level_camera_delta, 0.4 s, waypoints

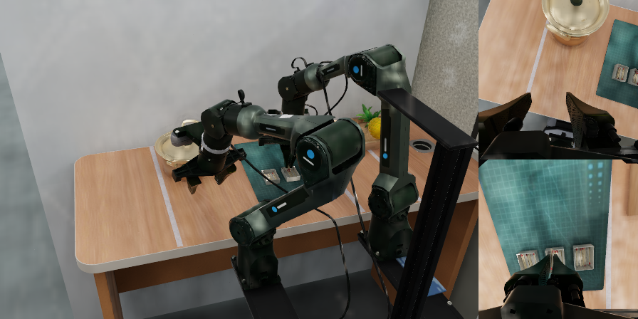R 132 696 1066, -3 100 1, 99 3 11, 4. L -75 622 869, -20 92 33, 85 0 52, 60. Camera 734, 0 54 84, 100 0 0

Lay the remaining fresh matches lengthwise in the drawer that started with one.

R505499494501489499496 L500500500500500500500
